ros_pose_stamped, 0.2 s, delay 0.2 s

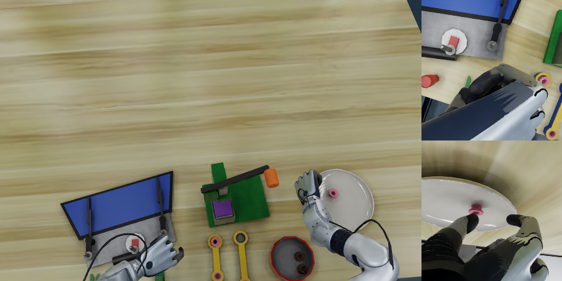R 360 -244 58, 19 -60 -77, 93 37 -5, 31, tips 13 73 136, 14 116 135, -1 78 86, -15 79 84, -29 84 78. L 192 173 135, 28 5 -96, 37 -93 6, 59, tips -10 63 136, -14 138 132, 4 82 83, 18 84 81, 32 88 73. Camera 71 45 1030, 43 0 -90, -5 -100 -2
right_pose: {position: {x: 0.3596, y: -0.2442, z: 0.0584}, orientation: {x: 0.521, y: 0.784, z: -0.210, w: 0.264}}
right_gripper: {position: 0.0309}
right_thumb: {thumb_x: 0.0128, thumb_y: 0.0728, thumb_z: 0.1363}
right_index: {index_x: 0.0135, index_y: 0.1164, index_z: 0.1349}
right_middle: {middle_x: -0.0006, middle_y: 0.0779, middle_z: 0.0857}
right_ring: {ring_x: -0.0150, ring_y: 0.0794, ring_z: 0.0840}
right_little: {little_x: -0.0294, little_y: 0.0839, little_z: 0.0778}
left_pose: {position: {x: 0.1919, y: 0.1726, z: 0.1350}, orientation: {x: 0.971, y: 0.191, z: 0.145, w: 0.003}}
left_gripper: {position: 0.0590}
left_thumb: {thumb_x: -0.0101, thumb_y: 0.0634, thumb_z: 0.1360}
left_index: {index_x: -0.0140, index_y: 0.1381, index_z: 0.1319}
left_middle: {middle_x: 0.0038, middle_y: 0.0817, middle_z: 0.0833}
left_ring: {ring_x: 0.0180, ring_y: 0.0837, ring_z: 0.0808}
left_little: {little_x: 0.0319, little_y: 0.0881, little_z: 0.0734}

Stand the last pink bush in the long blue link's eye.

right_pose: {position: {x: 0.3598, y: -0.2940, z: 0.0639}, orientation: {x: 0.607, y: 0.743, z: -0.158, w: 0.233}}
right_gripper: {position: 0.0357}
right_thumb: {thumb_x: 0.0128, thumb_y: 0.0729, thumb_z: 0.1362}
right_index: {index_x: 0.0134, index_y: 0.1156, index_z: 0.1348}
left_pose: {position: {x: 0.1918, y: 0.1724, z: 0.1349}, orientation: {x: 0.971, y: 0.191, z: 0.145, w: 0.003}}
left_gripper: {position: 0.0622}
left_thumb: {thumb_x: -0.0099, thumb_y: 0.0639, thumb_z: 0.1360}
left_index: {index_x: -0.0138, index_y: 0.1376, index_z: 0.1320}
